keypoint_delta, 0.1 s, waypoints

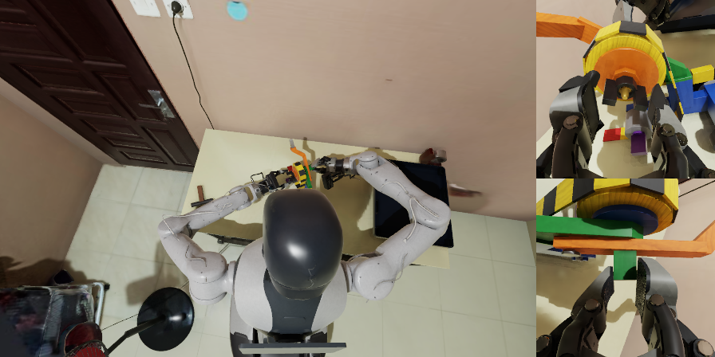R 203 1071 448, -87 48 15, -29 -73 62, 20. L 88 1076 401, 91 -3 41, 40 33 -85, 44. Camera 1227, -1 94 34, 100 1 0

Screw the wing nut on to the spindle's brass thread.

R499499500495486512506516487 L501500499483487537519512461
